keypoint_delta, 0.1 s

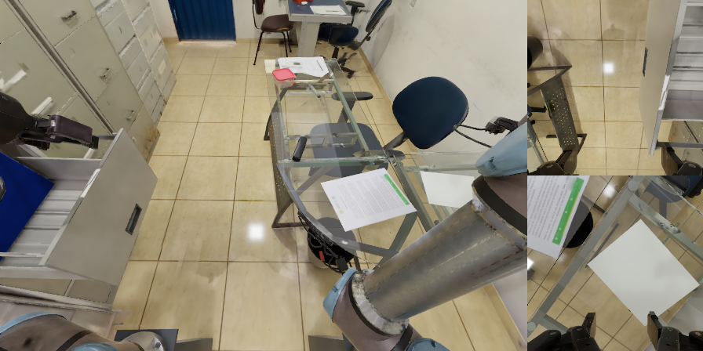R 715 540 402, 12 99 -6, 79 -6 61, 58. L -366 302 291, 1 88 47, -100 1 0, 88. Camera 732, 1 81 58, 100 -1 0

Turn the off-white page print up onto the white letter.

R521512505499501513492501486
